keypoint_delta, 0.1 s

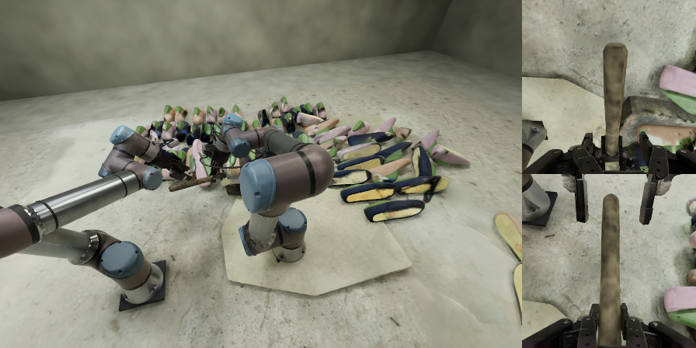R -225 770 782, -38 92 -13, -34 0 94, 29. L -320 711 748, 57 80 21, -34 0 94, 60. Camera 890, 0 69 72, 100 0 0

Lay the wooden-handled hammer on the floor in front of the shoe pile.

R500500500491500527510500474 L531540510501498499498500508
